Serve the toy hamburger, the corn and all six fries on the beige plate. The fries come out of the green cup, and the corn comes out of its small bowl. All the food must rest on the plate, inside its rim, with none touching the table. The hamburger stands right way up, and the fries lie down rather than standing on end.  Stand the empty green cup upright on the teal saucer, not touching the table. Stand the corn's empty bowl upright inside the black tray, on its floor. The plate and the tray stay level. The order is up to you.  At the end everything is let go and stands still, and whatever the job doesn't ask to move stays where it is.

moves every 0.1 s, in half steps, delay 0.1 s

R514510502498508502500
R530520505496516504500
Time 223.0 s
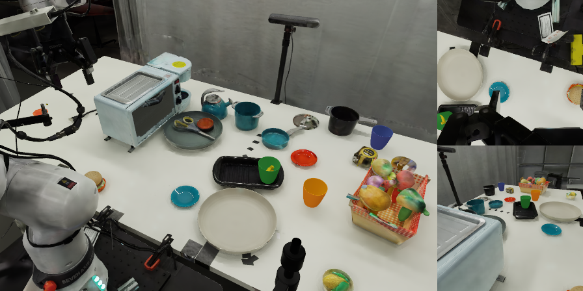C540 R412606425520595474404524516087e395541325

R554536509494528508500
R572546514492538510500
R570546516492536510500
R573548518492538510500
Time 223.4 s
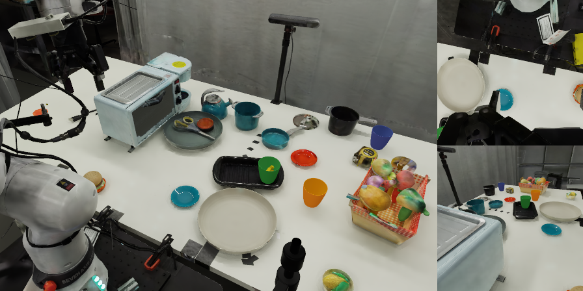C540 R420611425512594468406521528087e396539329

R571550518492540510500
R562544516494538508500
R567544518494540510500
R569546518494540510500
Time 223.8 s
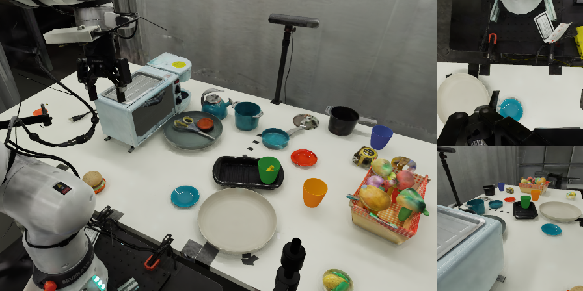C540 R431619427502593463412519543087e399537338

R561540518494538510500
R565540522492540510500
R567540526492542512500
R561536528494538512500
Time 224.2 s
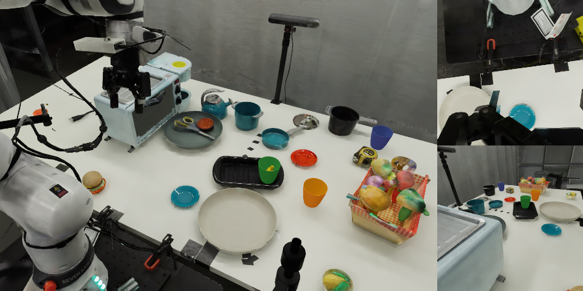C540 R439625427492591460419517555087e403535346

R565540528494540512500
R569542530494542512500
R561536528494540512500
R565538528494542512500
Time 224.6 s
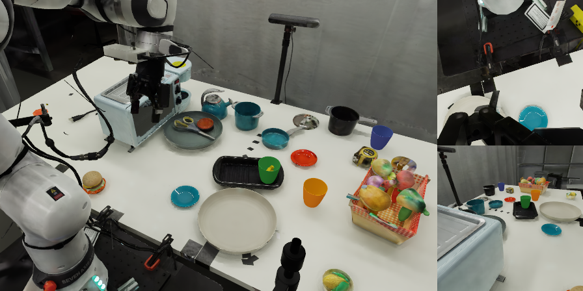C540 R449632429481589459429516569087e410534356

R569542530496544514500
R563536530496538512500
R567540530498540514500
R571542532498542514500
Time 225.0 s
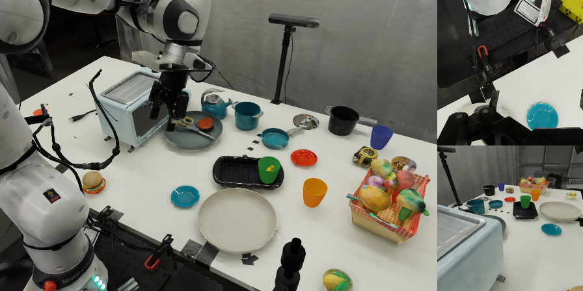C540 R460639430467586462443514581087e419535365

R565536530500540512500
R571540528500542514500
R573542530500544514500
R567536528502538512500
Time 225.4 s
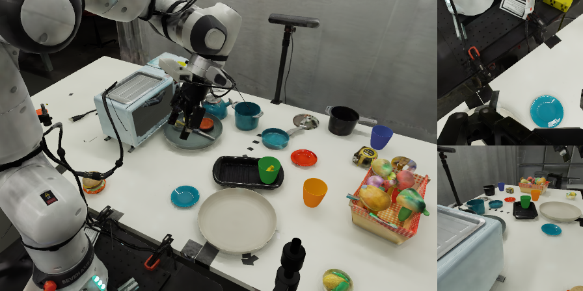C540 R469646432455584469458511590087e428538372

R571540530502540514500
R575542530500542514500
R569536530500538512500
R575540528500540512500
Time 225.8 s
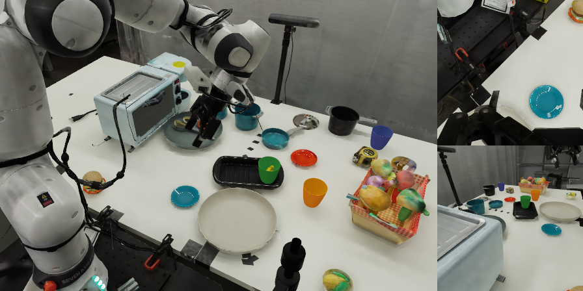C540 R478651434446581478473508596087e436541377

R579544530500542514500
R571538528500538512500
R577542528500540514500
R579542530500542514500
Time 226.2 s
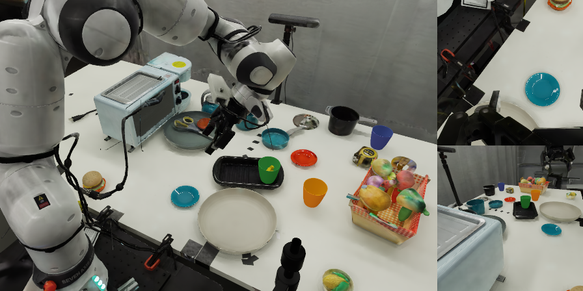C540 R487658436438578489490506599087e445546382

R571536528500538514500
R577538526502540514500
R579540526502542516500
R571532524502538514500
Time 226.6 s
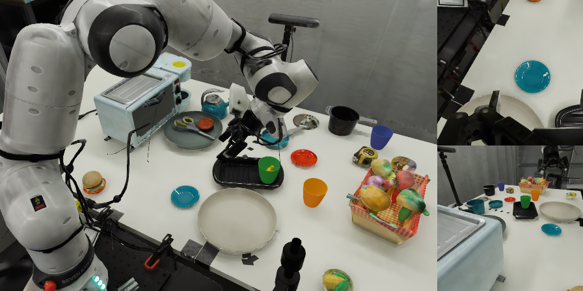C540 R497665439433574502508505600087e454553385

R577536522504538514500
R579538524504540514500
R571532524504536514500
R577536524506538514500
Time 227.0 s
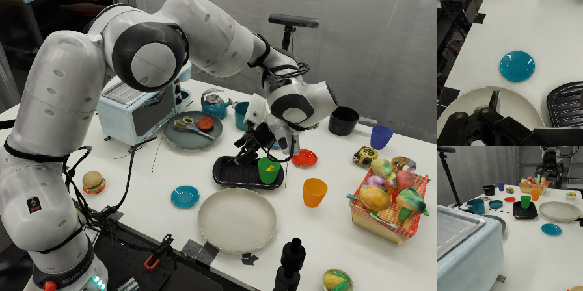C540 R508673441431570518528503596087e464561385

R581538524508542514500
R573532522508538512500
R581538522508540512500
R585542524508542510500
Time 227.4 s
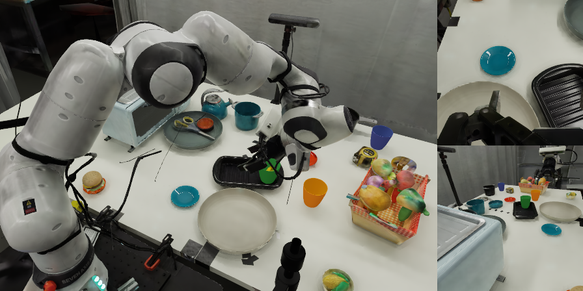C540 R516678442431566532543501590087e470567385

R577536524506536510500
R581540522508538510500
R587542526508542512500
R579536524508538510500
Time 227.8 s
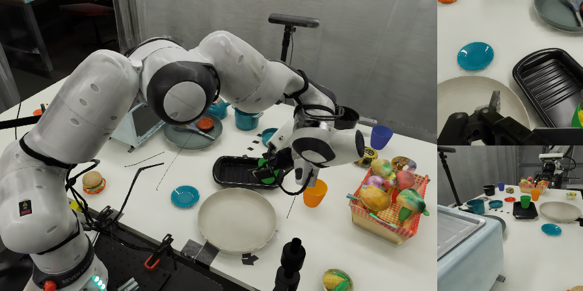C540 R528685445437561548560499580087e477575383

R581538522508538510500
R581538524508538510500
R577534524508536510500
R559522520506526508500
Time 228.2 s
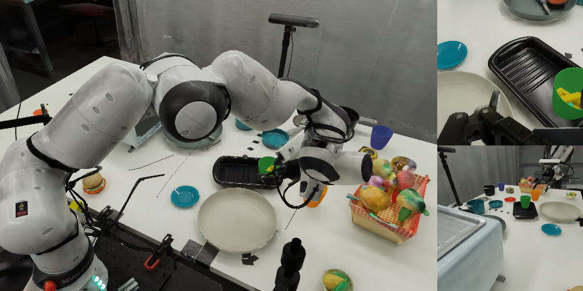C540 R537691446444556561573499568087e481582381

R553518519506524508500
R549514519506522508500
R549512519506522508500
R544510515504520506500
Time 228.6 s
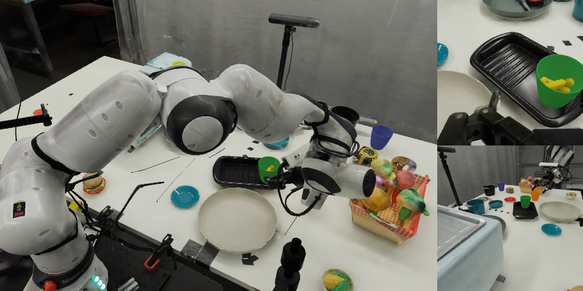C540 R542695448448553567579499561087e484587380

R540510513504518506500
R536506511504516506500
R534504513504516506500
R534504511504514504500
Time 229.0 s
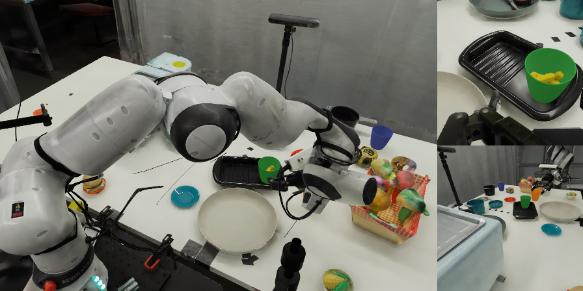C540 R545697448451552570582500557087e485589379

R532506511504514504500
R528502509502512504500
R522500509502510504500
R518496508502508504500
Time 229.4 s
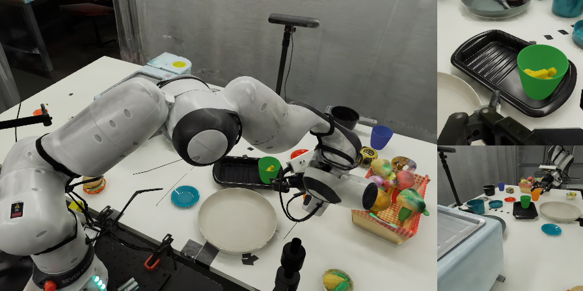C540 R548698449454551572584500554087e486591378

R516494508502508504500
R516494508502506504500
R516494508502506504500
R514496506
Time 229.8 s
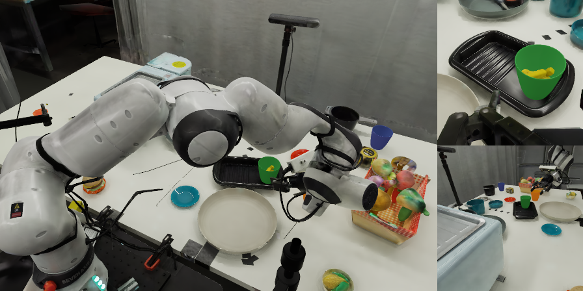C540 R549698449454550573585500553087e486591378

R510498504
R504500502
hold
hold
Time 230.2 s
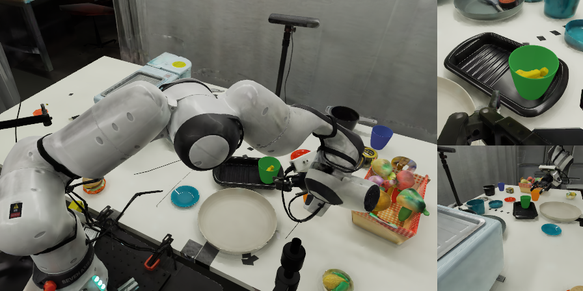C540 R550698450455550574586501551087e487592378

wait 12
R490508514
R483520530
R471532551
R468544561
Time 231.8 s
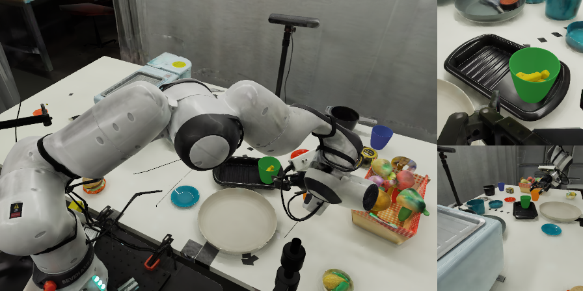C540 R549698452454549574585501552087e487593379

R475542551
R479540545
R485534534498504496500
R489530530498506496500
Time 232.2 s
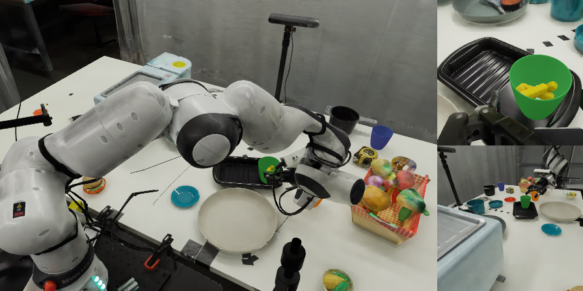C540 R543703460453549574585502553087e486595382

R493526522498504496500
R493524520
R494522516
R496522516
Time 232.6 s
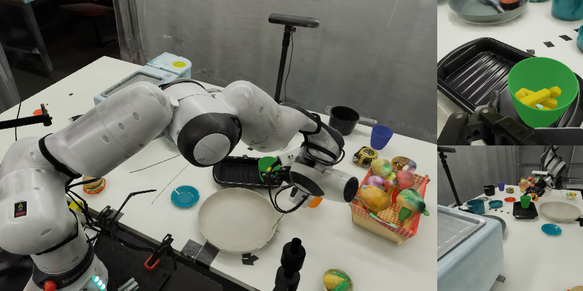C540 R541705464453549573585502553087e486596384

R496522516
R496520516
R496520514
R496520514
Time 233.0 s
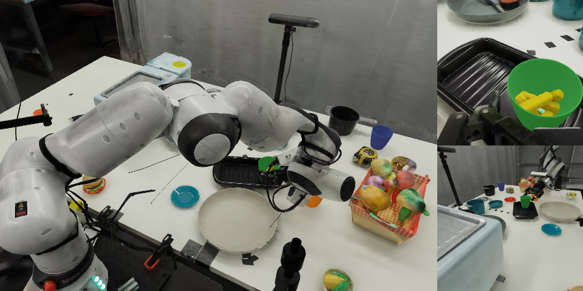C540 R540707465453549573585502553087e485597385

R500518510
R502514508
R504512504
R504512504500504496500
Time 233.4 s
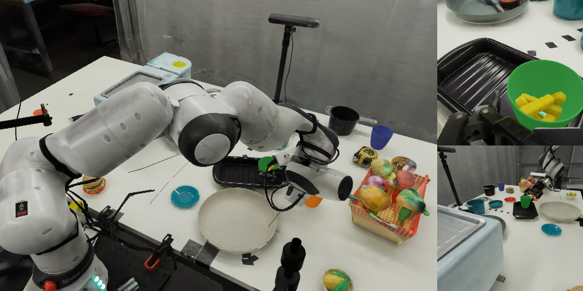C540 R540707466453549573585502553087e485597385

R504512504500504496500
R504512504
R502510502
R500506500
hold
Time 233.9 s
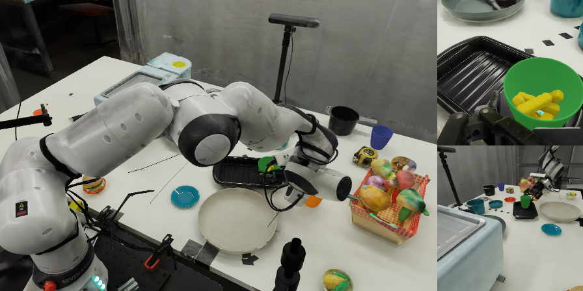C540 R540709467455550574586502551087e485598386

hold
hold
hold
hold
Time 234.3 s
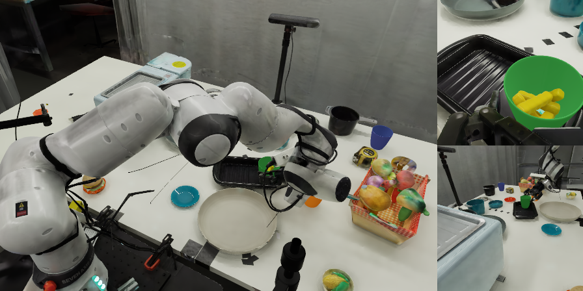C540 R540709467455550574586501551087e485598386

hold
R500498500500500500460
R500498500500500500460
R500498500500500500460
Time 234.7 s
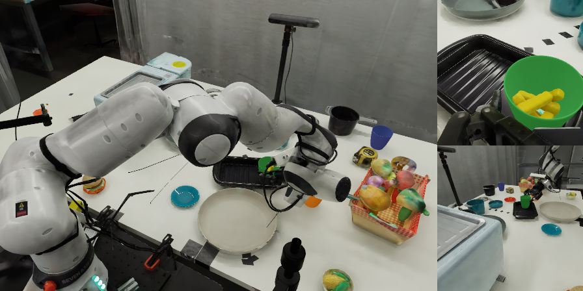C540 R540709467455550574586501552080e485598386

R500498500500500500460
R498500498500500500460
R498500498500500500460
R498500498500500500460
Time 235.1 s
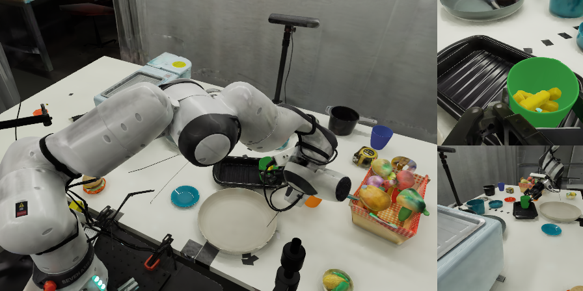C540 R541709467455550574586500551067e485597386

R498500498500500500460
hold
hold
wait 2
R500482498
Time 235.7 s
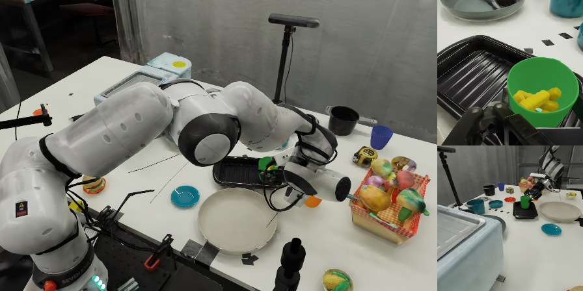C540 R540709467455550574586500551067e485597386

R500466498
R502428500
R502394500
R500408500
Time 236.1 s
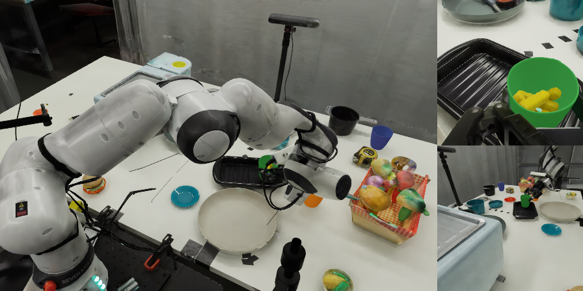C540 R541704467456550575586499551067e484593385

R496432498
R492464494
R490486494496500506490
R494496496498498506490
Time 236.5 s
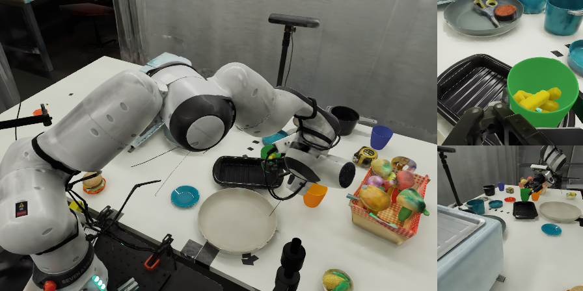C540 R541696467457550575586499551067e482587384

R498496498
R502496498
R506498498
R506498500
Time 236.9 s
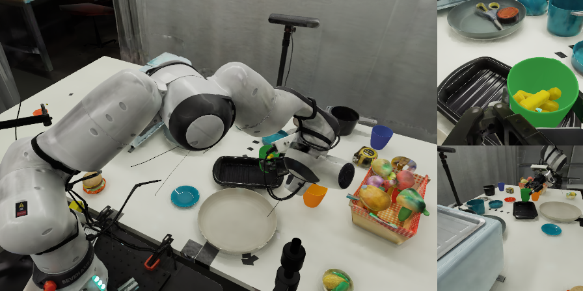C540 R539695467455549575586501551067e482587384

R506500500
R506500502
R504502502
R502504502
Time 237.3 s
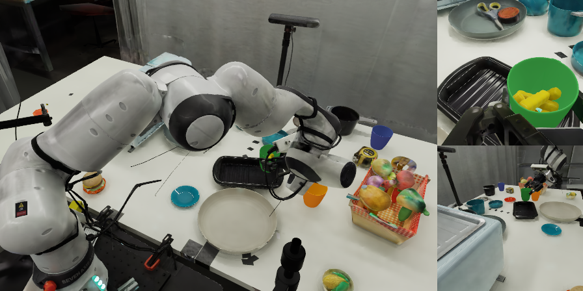C540 R540694467455549574586501552067e482587384

R502506502
R500506502
R500506502
R500506502
R502504502
hold
